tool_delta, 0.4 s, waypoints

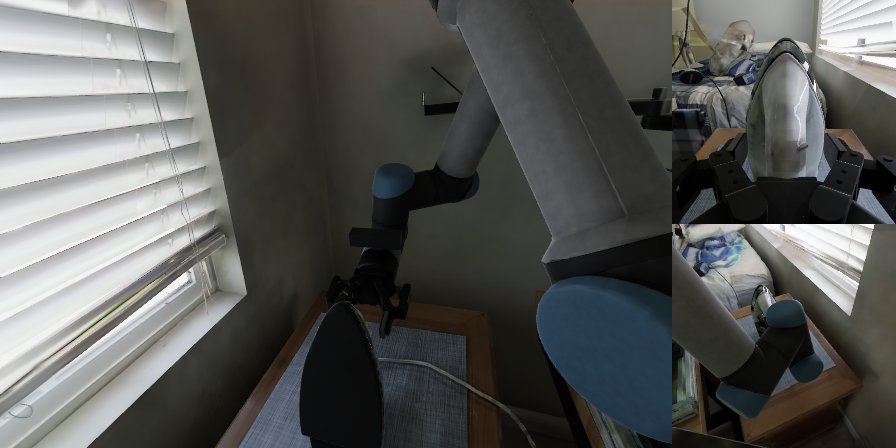R 9 333 407, -32 16 -93, -95 0 33, 68. Camera 500, -3 37 93, 100 8 0

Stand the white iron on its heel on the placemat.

R503500460500500500501
